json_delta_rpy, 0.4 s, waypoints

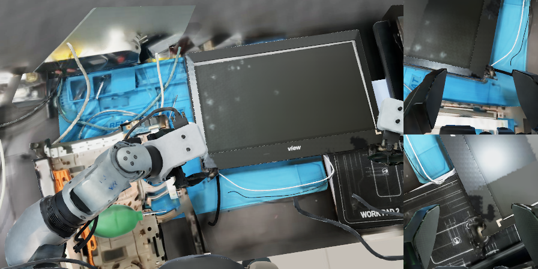R 282 -314 99, 17 49 -86, 92 -38 -4, 65. L 281 -4 106, 16 -67 -73, -97 -23 0, 64. Camera 110 5 928, 24 -3 -97, -10 -99 0

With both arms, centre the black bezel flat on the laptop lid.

{"right": {"position": {"x": 4.3, "y": -0.1, "z": 7.7}, "rotation": {"roll": 0.3, "pitch": -1.7, "yaw": -0.3}}, "left": {"position": {"x": 0.1, "y": 0.2, "z": -0.1}, "rotation": {"roll": 0.1, "pitch": 0.0, "yaw": 0.0}, "grip": 0.79}}
